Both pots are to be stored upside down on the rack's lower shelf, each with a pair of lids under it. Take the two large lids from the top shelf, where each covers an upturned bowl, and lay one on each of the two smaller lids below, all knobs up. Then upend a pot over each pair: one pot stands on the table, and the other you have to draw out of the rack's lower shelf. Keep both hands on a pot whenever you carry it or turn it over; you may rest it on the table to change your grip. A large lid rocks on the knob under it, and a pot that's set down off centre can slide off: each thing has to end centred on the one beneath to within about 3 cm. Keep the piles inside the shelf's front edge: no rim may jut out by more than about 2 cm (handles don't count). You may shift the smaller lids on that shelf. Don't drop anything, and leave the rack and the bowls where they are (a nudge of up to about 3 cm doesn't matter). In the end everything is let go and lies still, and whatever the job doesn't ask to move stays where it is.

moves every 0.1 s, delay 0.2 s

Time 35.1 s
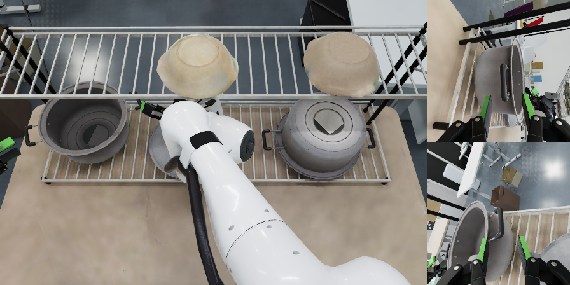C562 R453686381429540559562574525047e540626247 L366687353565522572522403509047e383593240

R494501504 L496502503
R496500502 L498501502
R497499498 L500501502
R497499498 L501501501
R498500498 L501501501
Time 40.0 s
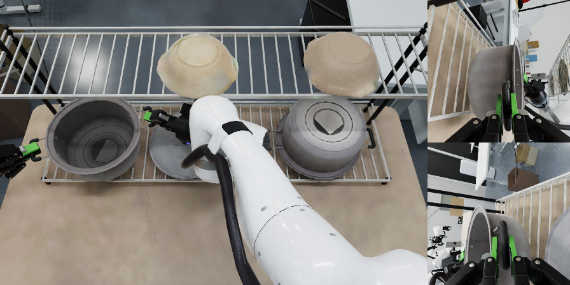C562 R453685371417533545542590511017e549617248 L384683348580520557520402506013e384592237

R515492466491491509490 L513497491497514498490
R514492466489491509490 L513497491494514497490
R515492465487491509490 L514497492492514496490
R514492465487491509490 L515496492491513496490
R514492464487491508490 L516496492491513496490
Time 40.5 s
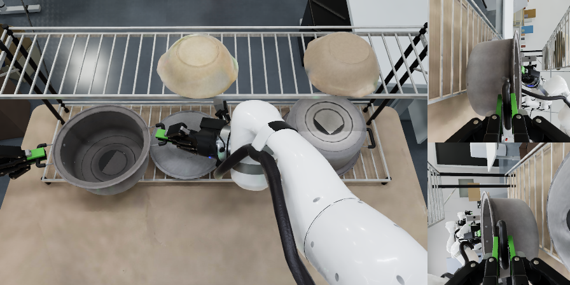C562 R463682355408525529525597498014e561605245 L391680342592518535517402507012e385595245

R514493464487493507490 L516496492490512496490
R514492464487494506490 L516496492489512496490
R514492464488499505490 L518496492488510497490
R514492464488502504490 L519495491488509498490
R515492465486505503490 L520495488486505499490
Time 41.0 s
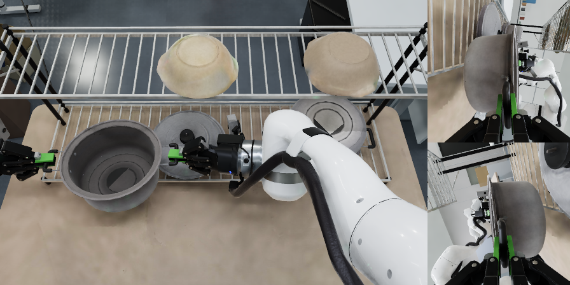C562 R470679340403517516514597480012e571599242 L398679338598516513513403520012e387598253

R516491467485504503490 L522494485485502499490
R517491471485503503490 L522495481485499499490
R517491474485502503490 L522496479485498499490
R508494484475503505490 L513498488475496499490
R500496493466504507490 L505498498465494499490
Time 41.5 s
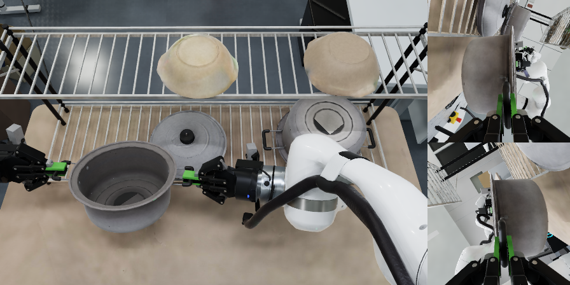C562 R480677325403516520506589455012e586592232 L408676330599515501513411543011e387595248

R494497499457506508490 L500500504456493498490
R495496499451507509490 L500500503449492497490
R496494499449508510490 L501499502448492497490
R496494499449508510490 L501498502448491497490
R496495498449507510490 L502498502448491497490
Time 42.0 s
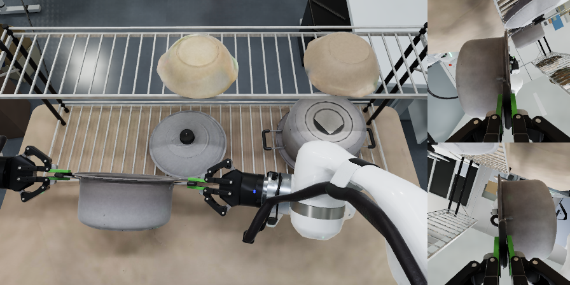C562 R483677321403517520486531406013e590590230 L411676326599516501504468595012e387593243

R496494498450507509490 L502498502447491497490
R497494498450508509490 L502499502447491497490
R497494498450508509490 L502499503450491497490
R497495498472504506490 L501499503469494498490
R496495498478503505490 L501499503476496499490
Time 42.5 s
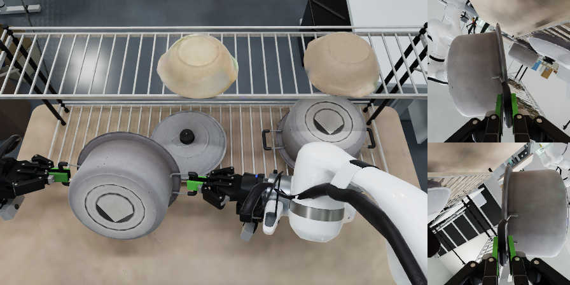C562 R483677321403517520474447419015e590590230 L411675326599516501491551585014e386593242

R497496498469504506490 L501501503467495499490
R504503507472504506490 L508506513471496499490
R511508517479503505490 L516512523478497499490
R515515521482504504490 L520519531481498499490
R512514519483504504490 L518518531483499499490
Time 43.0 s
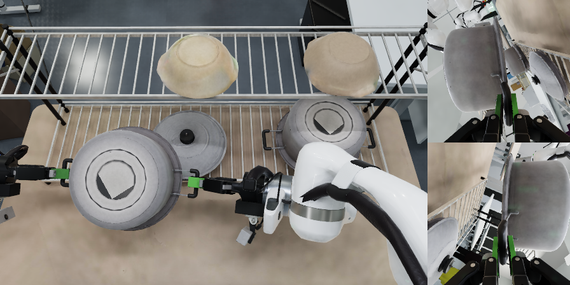C562 R483677322403516520477410463015e590590230 L411676327599516501485590541014e386593241

R510511516485506503490 L515514530484498501490
R511510518486507502490 L517514530486497503490
R512511519489511497490 L518516530490493507490
R512511520491514493490 L516517530493490509490
R511510519496515489490 L516515530499489511490
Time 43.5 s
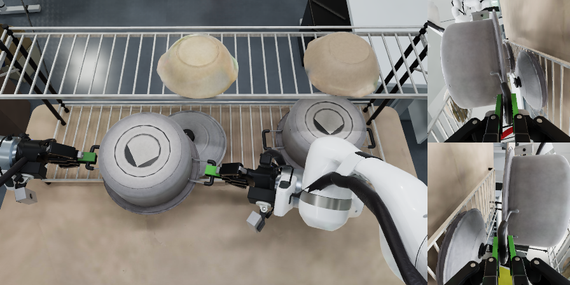C562 R494687333406519528479402496015e586592235 L422685342598519501481598510014e393598255

R512509519500513488490 L516513530504490512490
R513510520502512487490 L517514531505491513490
R512510521502511487490 L517514530506492513490
R512510523502510486490 L516514531506493514490
R512509525502509486490 L516513532506493514490
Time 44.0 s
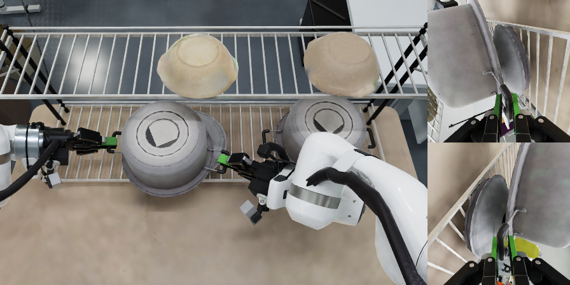C562 R503693344422540549459409508018e585592234 L431692358591538518460591509017e397596251

R512509525501506491490 L517512530504496509490
R510508523501502497490 L515513525502498504490
R506506517 L512511519
R502507511 L508512513
R499508507 L504513509
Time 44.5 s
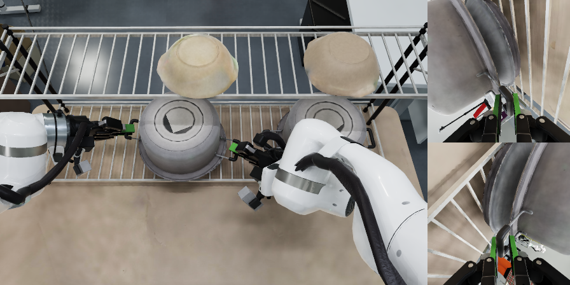C562 R512700355437551558445417513019e579595238 L439698371582550528445583512019e403598254

R498509506 L504515508
R498507506 L504512508
R497503504 L503508506
R496502502 L501507504
R495503501 L501508503
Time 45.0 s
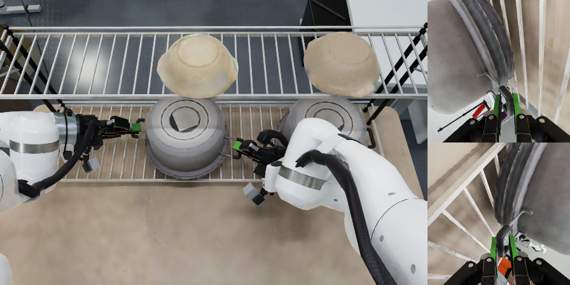C562 R514705359437551558445417513019e576597241 L442703374582551528445582512019e406601259

R496504501 L501509503
R496505501 L501510503
R496502501 L502507503
R495500500 L501505502
R495500500 L501505501
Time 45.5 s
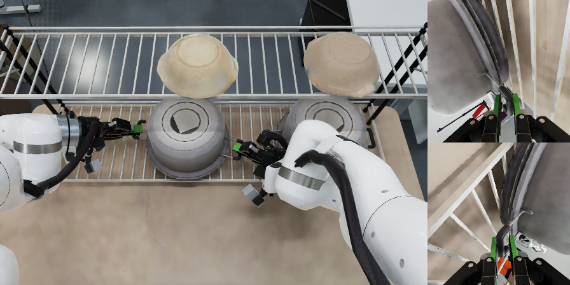C562 R515708359437551558445417513019e575598243 L442707375582550528445582513019e407603261

R495500500 L501505501
R495500500 L501505501
R495500500 L501505501
R496500500 L501504501
R496500499 L502504501
R497500499 L502504500
R497500499 L502504500
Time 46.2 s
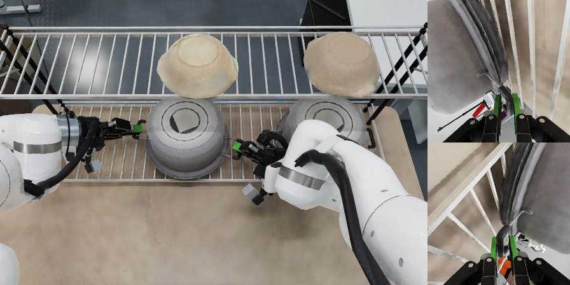C562 R514708360436550558446417512019e575598243 L442707375582550529445583512019e407603261

R497500499 L502504500
R497500499 L502504500
R497500499 L502504500
R497500499 L502504500
R497500499499500500516 L502503500500500501517
R497499499499500500516 L502502500500500501517
R497498499500499500516 L502501500500500501516
R501498500500500499507 L501498500499500500509
R507494497 L494494498
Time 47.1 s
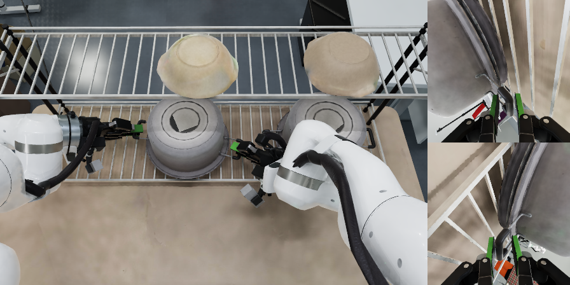C562 R513708359436550558446417512028e574598243 L442707375581551529444582513026e407603261

R511490492 L489491495
R516485486500500500540 L482486490500500500540
R519483483500500500540 L480484488500500500540
R515479480500500500540 L485479484500500499540
R510476479500500500539 L491476482499500499540
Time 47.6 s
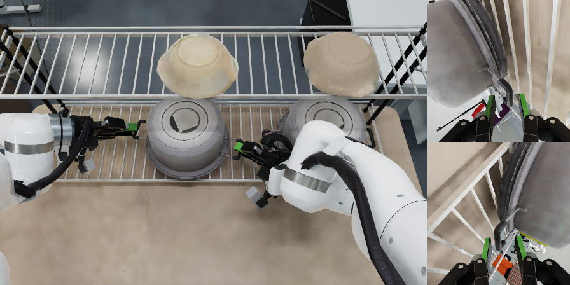C562 R516705357436551558445417512039e578596240 L438705374581551529444582512037e405601259

R505473478500500500530 L497474479499500500531
R503473478500500500521 L499473478499500500522
R502484486500500500511 L502485486499500500512
R502495495 L500497494
R502503501 L501504500
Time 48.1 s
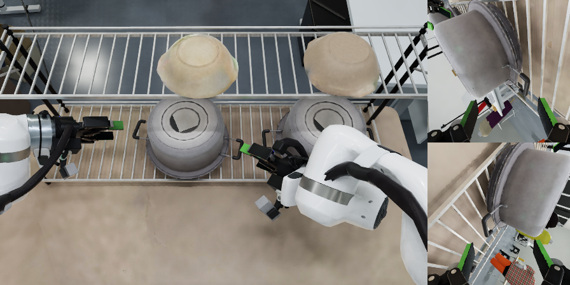C562 R520691346436550558445417512087e591590230 L433691365581550529445582512086e398594247

hold
R502498501 L500498500
hold
hold
hold
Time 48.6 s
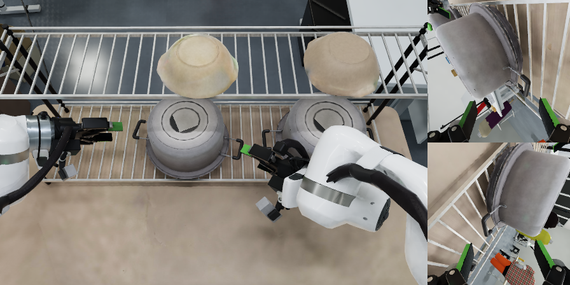C562 R520692346436551558445417512088e593590229 L433692365581551529444582512088e397594245

hold
hold
hold
hold
hold
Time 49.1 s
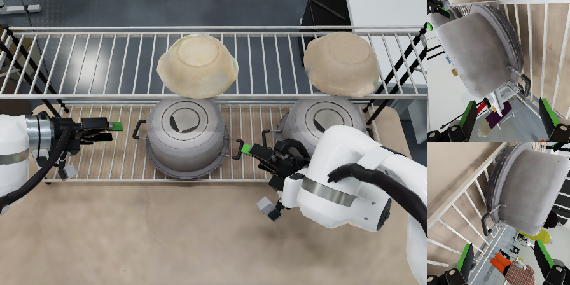C562 R521691346436551558445417512088e593590229 L433691364581551529444582512088e397594245

hold
hold
hold
hold
hold
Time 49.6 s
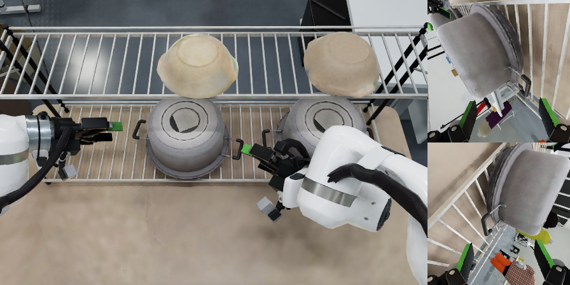C562 R521691346436551558445417512088e593590229 L433691364581551529444582512088e397594245

hold
hold
hold
hold
hold
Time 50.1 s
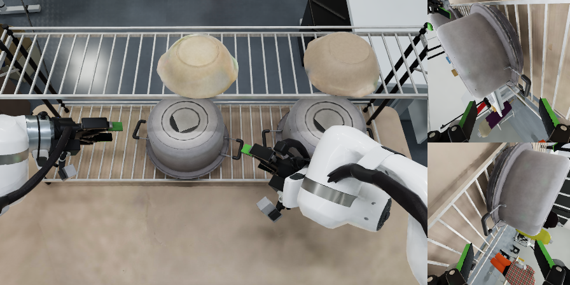C562 R521691346436551558445417512088e593590229 L433691364581551529444582512088e397594245

done
